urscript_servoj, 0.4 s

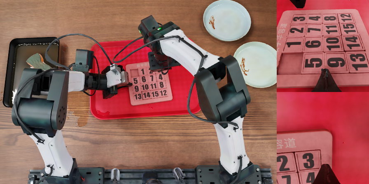R joints 30 129 97 -60 9 23, 382 -66 42, 5 -14 -99, 9 -98 15, 0. L joints -7 117 49 -3 57 67, 322 67 27, 8 -86 -51, -100 -9 0, 0. Camera 14 28 918, 30 0 -95, -2 -100 -1
servoj([0.5168, 2.2487, 1.7013, -1.0447, 0.1514, 0.4011]) # right
rq_move(255) # right
servoj([-0.1264, 2.0384, 0.8583, -0.0455, 0.9916, 1.1712]) # left
rq_move(255) # left

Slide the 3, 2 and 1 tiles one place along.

servoj([0.5342, 2.2740, 1.7006, -1.0468, 0.2296, 0.4207]) # right
servoj([-0.1219, 2.0527, 0.8489, -0.0570, 0.9302, 1.1666]) # left
